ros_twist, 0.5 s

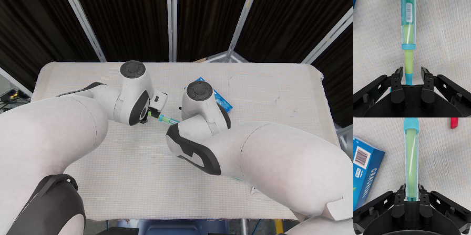R 500 -46 70, 0 0 -100, -95 32 -1, 26. L 553 139 72, 0 0 -100, -95 30 0, 44. Camera 233 3 870, 37 1 -93, 6 -100 1

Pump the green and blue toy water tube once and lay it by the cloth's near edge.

right_twist: {linear: {x: 0.001, y: -0.001, z: 0.001}, angular: {x: 0.00, y: 0.00, z: 0.00}}
right_gripper: {position: 0.000}
left_twist: {linear: {x: -0.001, y: 0.000, z: 0.042}, angular: {x: 0.00, y: 0.00, z: 0.00}}
left_gripper: {position: 0.044}
